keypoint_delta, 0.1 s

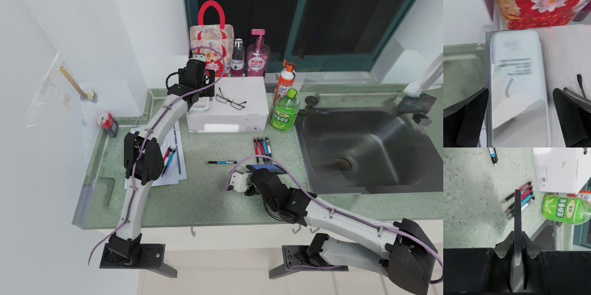R 134 773 370, -29 57 77, 21 -75 63, 7. L -96 731 737, 3 50 87, 100 2 -4, 85. Camera 920, 0 85 52, 100 0 0

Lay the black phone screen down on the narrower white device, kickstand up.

R474481521461482493472504486 L498456457504504497495502499
